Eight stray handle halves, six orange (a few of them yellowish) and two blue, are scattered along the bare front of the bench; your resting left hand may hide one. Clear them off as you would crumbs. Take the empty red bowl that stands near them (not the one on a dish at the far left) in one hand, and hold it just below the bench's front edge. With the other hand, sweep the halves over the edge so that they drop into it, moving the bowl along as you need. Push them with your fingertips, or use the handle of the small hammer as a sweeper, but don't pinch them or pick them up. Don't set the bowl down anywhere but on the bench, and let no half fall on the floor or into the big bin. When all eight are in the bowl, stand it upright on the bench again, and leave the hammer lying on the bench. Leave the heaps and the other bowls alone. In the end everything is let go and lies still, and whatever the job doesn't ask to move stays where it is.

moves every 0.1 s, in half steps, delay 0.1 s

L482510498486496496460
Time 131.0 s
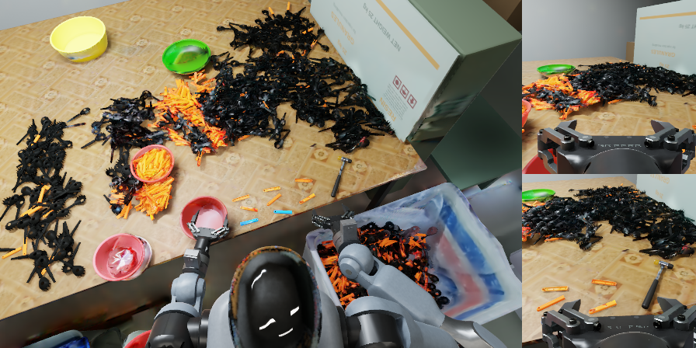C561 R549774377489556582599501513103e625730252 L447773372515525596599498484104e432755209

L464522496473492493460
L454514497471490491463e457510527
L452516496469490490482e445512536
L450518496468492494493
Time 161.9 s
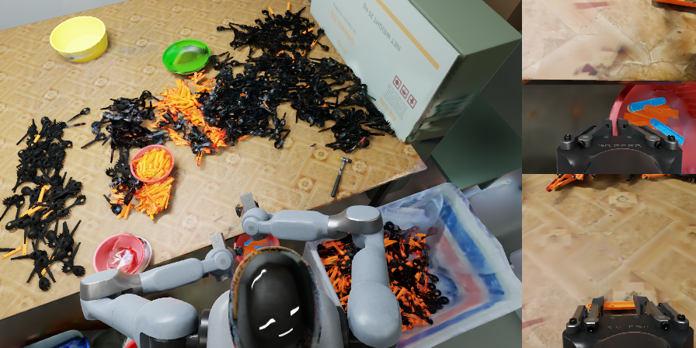C561 R470819396480579558595500532041e572734336 L465837352512591539593476527008e378736289

R518502430
R516500431
R518502430
R518502430
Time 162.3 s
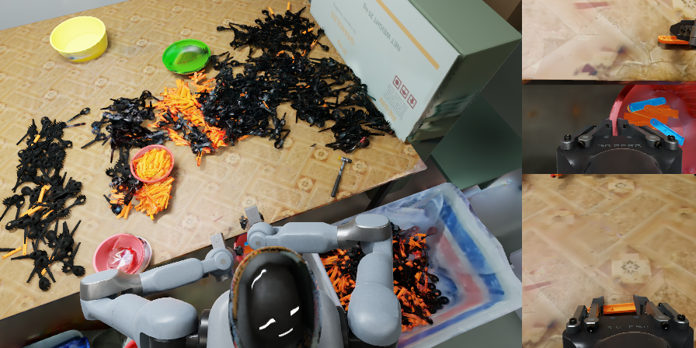C561 R475819382480579558595500532041e579737331 L465837352512591539593476527008e378736289

R520502430
R520500430e528520469
R518502434e526520469
R509502455
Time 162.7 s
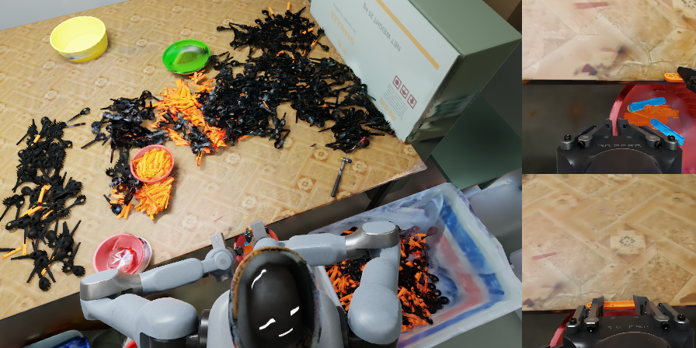C561 R480819369480579558595500532041e584739327 L465837352512591539593476527008e378736289

R503484474
R504468482
R499450488
R498438498
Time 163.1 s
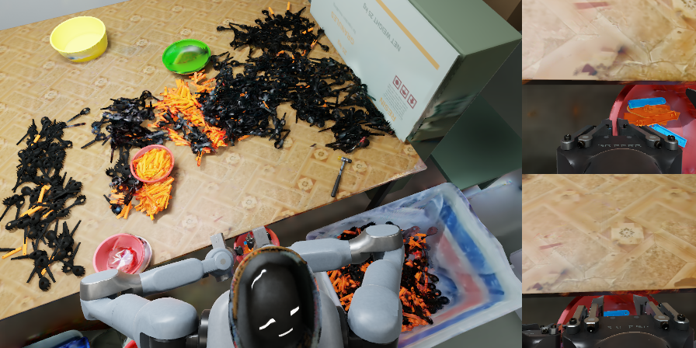C561 R481814365480580557595500532041e586739325 L465837352512591539593476527008e378736289

R496460502
R496486500
hold
hold
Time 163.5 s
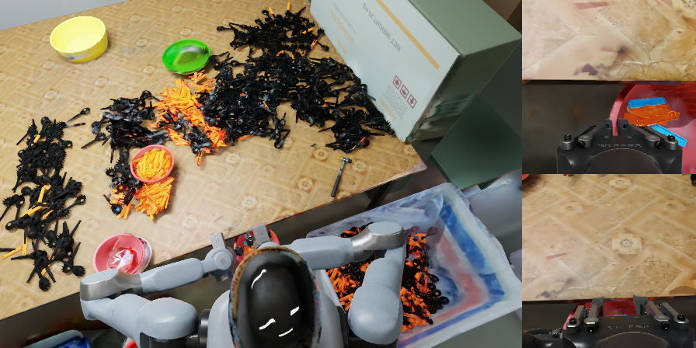C561 R480808365480579557595501532041e588737326 L465837352512591539593476527008e378736288

R519480508 L508500481500506500493
R536458516 L517500460500510500493
R539440525 L518498448500512500493
R536440520 L516492451500510500493
R530450518 L511490461498508500493
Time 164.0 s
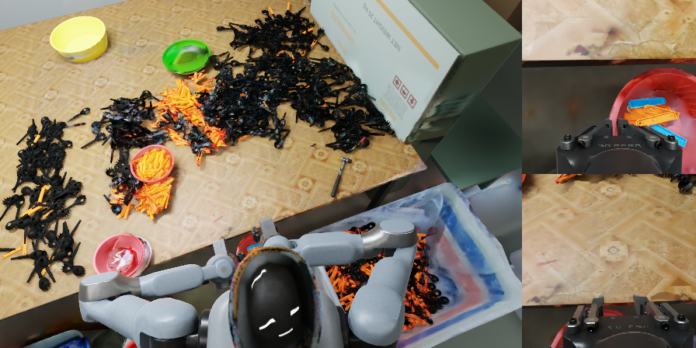C561 R489799369480580557595500532041e595731326 L469836344515591539595476520008e377735287

R536448520 L509470471
R546438523 L505448478500504500493
R553442530 L507432489
R549458526 L502428498e487484488
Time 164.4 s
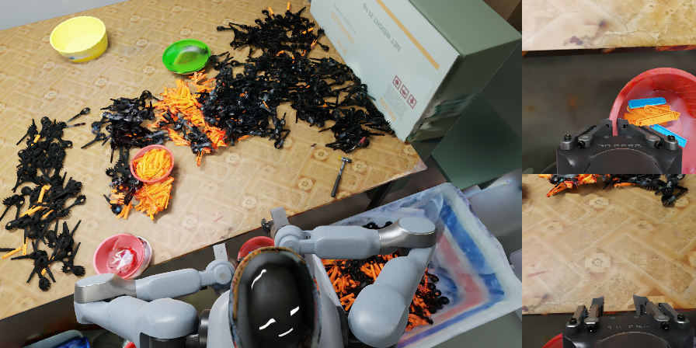C561 R498788374480580557595500532041e605723323 L470827338516591537596476517008e375733285

R555474527 L502426502e489488489
R557482529 L502430498
R559490529 L500428504
R557494529 L499424512
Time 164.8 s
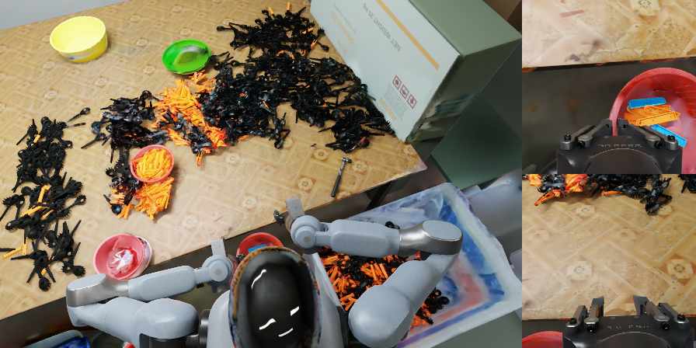C561 R510785379480580557594501533041e615715317 L470813339517591537596476517008e372729285

R536496520 L499452510
R532496520 L493462525
R536496520 L481460540500498502493
R532496518 L483466540
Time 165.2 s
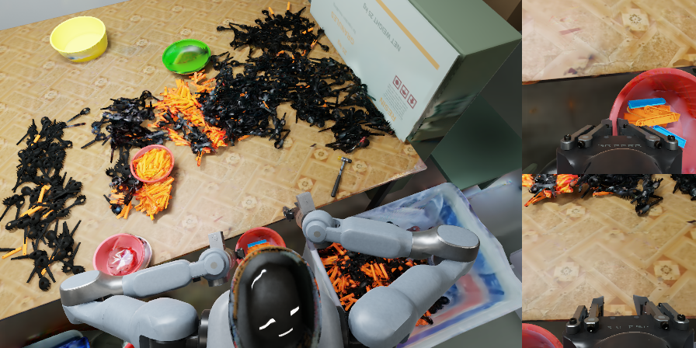C561 R518784382479580557594501533041e620711312 L469803344517591537595476517008e371726286

R524498515 L483486540502496500493
R524498515 L476496554
R532496518 L468498571500494500493
R526496515 L468502571500494500493
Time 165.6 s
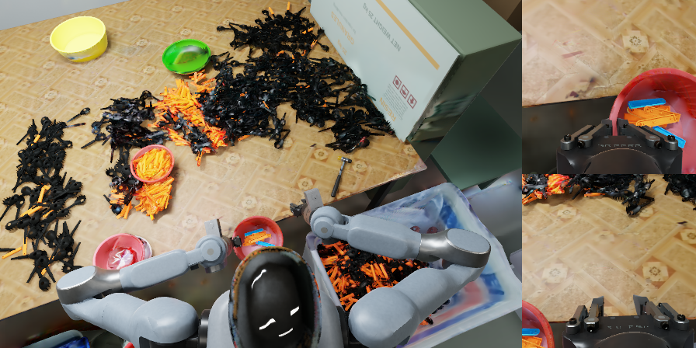C561 R524784385480580557595501533041e623708309 L466801353517591538595475519008e371724289

R521498512e509478495 L468504569502494502493
R517498512e506478497 L470504569
R515500510 L474506567500496500493
R513500508 L470504569500494500493
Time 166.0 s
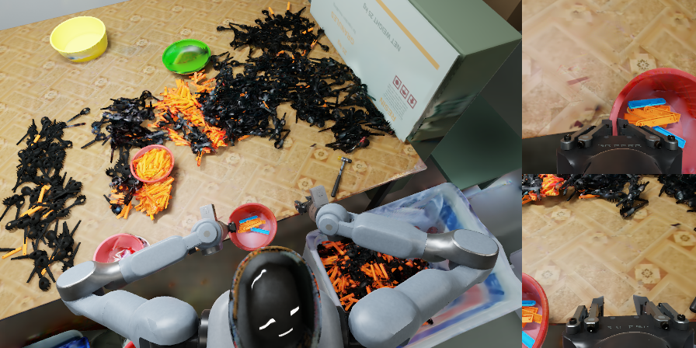C561 R527784387480579557595501533041e625705307 L460802367515591539595476521008e372723292

R513500506 L470504567
R513500508 L472504569500494500493
R513500508 L473504563500494500493e514514516
R513500508 L475502558e513514514
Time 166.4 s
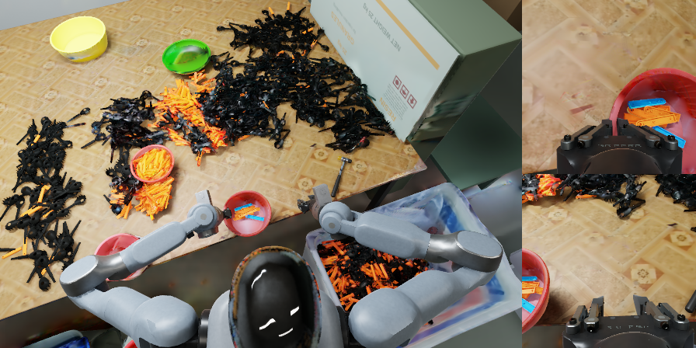C561 R530784388480579557595501533041e626704306 L455802380514591539594475524008e373724295

R507500505e502484502 L479506546500496500493
R502498502e499484506 L483504540
R500498502 L488504535500496500493
L486504531
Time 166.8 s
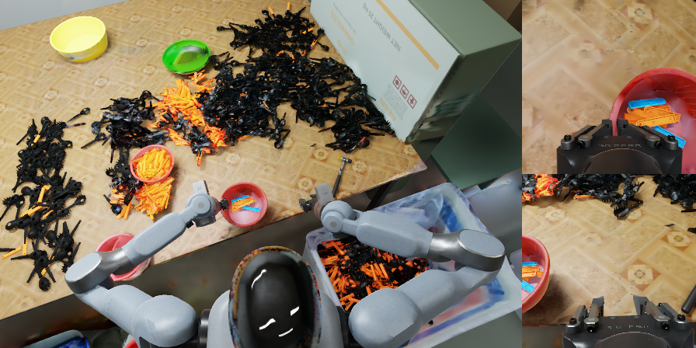C561 R531783389480579557595500532041e627702306 L452803388513591539594476526008e375726297

L490508521
L492508517
L495510511
L495512509
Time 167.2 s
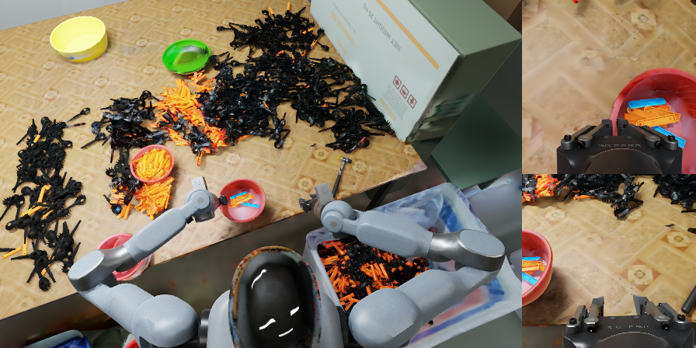C561 R531784389480579557595501532041e627702306 L451805392513591540593475526008e376726299

L498514504
Re499486506 L498516500
Re499484506 L498516500
L498516500
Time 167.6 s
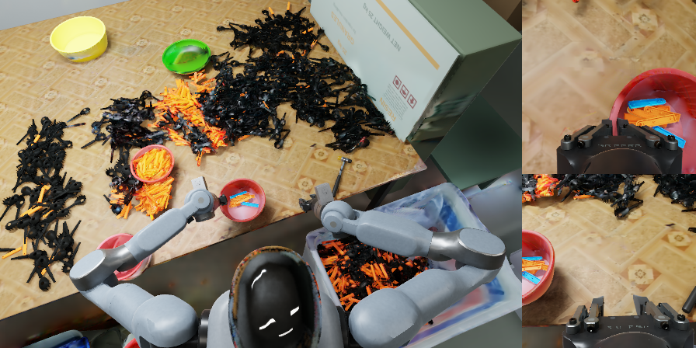C561 R531783389480579557595501533041e627701306 L450807392513591540593475526008e377727299

L498512500
L498506498
hold
hold
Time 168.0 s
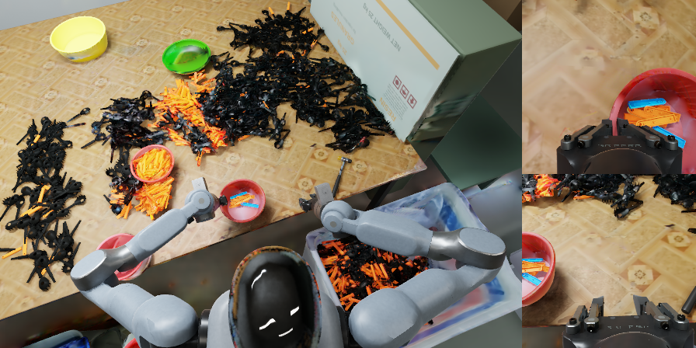C561 R531784389480579557595501533041e627700306 L450808393513591540593475526008e377727299

hold
hold
hold
hold
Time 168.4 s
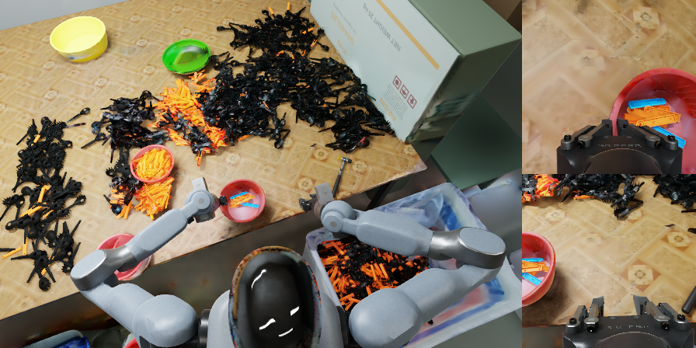C561 R531784389480579557595501533041e627700307 L450808393513591540593475526008e377727299

L498502500500500500528
L498502500500500500528
L498500500500498500521
L498498502500498500505
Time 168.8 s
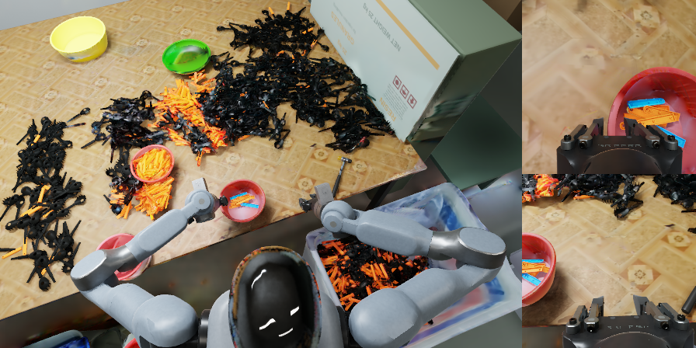C561 R531784389480579557595501532041e627700307 L450809392513591540593475527034e377727299

hold
hold
hold
L499476492500500500526
L496454483500500500526
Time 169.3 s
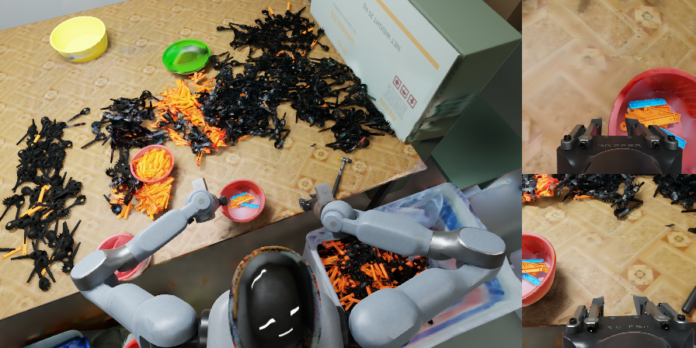C561 R531784389480579557595501532041e627700307 L450808391512591539593476527042e376726298

L496432481502502500517
L497424477
L499426478
L498434480
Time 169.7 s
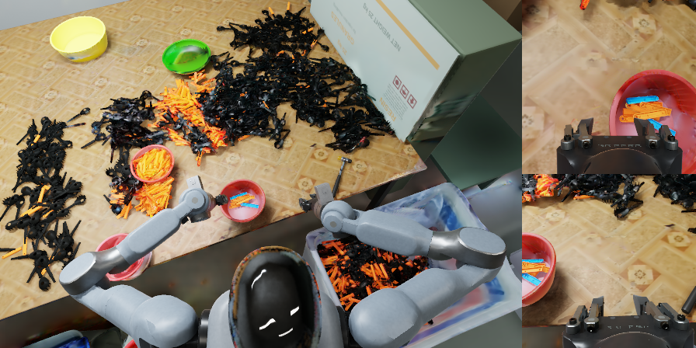C561 R531784389480579557595501532041e627700307 L448796387512591539593476527059e373722296

L499462488
L502486498
hold
hold
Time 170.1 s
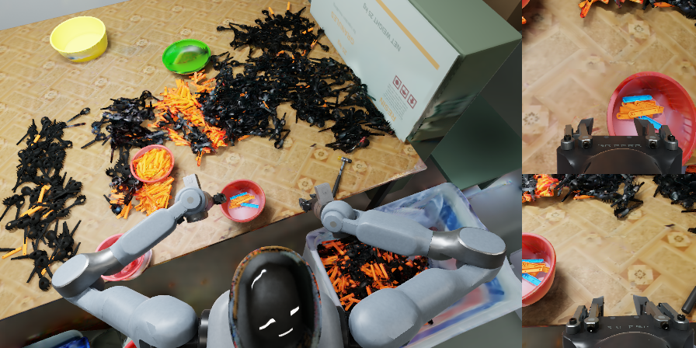C561 R531784389480579557595501532041e627700307 L448789385513591540593476526059e371719295

hold
hold
hold
hold
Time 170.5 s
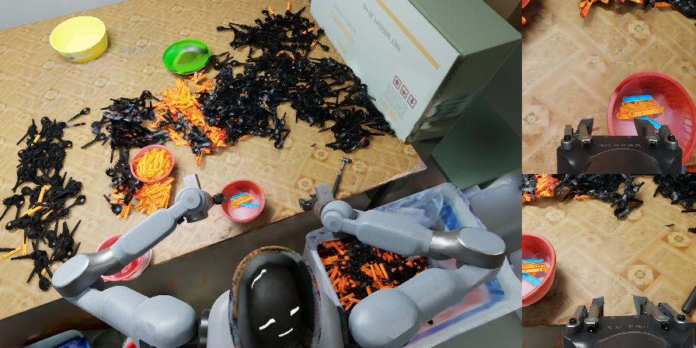C561 R531784389480579557595501532041e627700307 L448789385513591540593476526059e371719295

hold
hold
hold
hold
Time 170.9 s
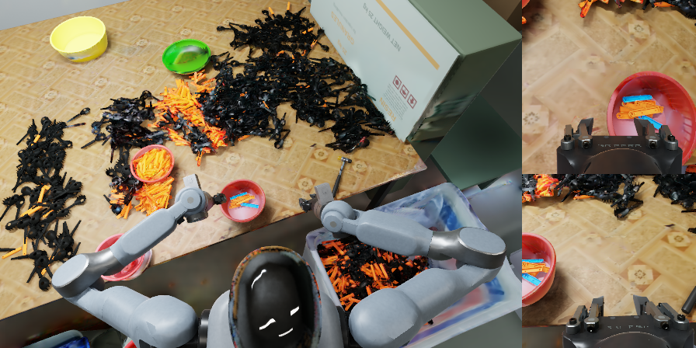C561 R531784389480579557595501532041e627700307 L448789385513591540593476526059e371719295

hold
hold
hold
hold
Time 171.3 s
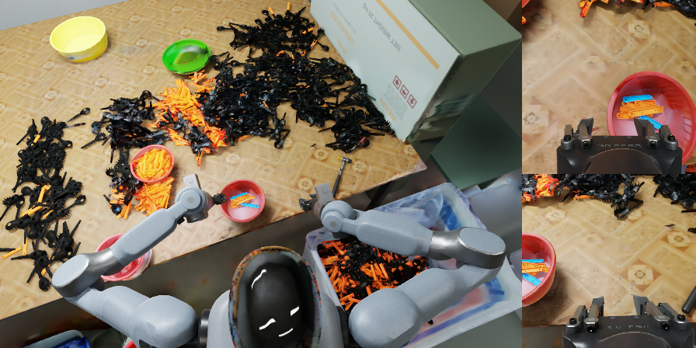C561 R531784389480579557595501532041e627700307 L448789385513591539593476526059e371719295

done
